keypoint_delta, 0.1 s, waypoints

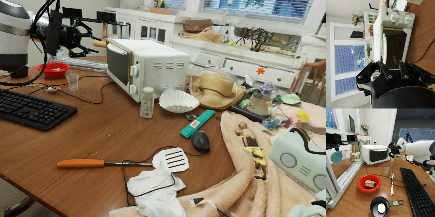R -244 152 789, 83 27 49, -23 96 -14, 44. Camera 352, 5 45 89, 99 -11 0

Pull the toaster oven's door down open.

R528510527515496472513504471
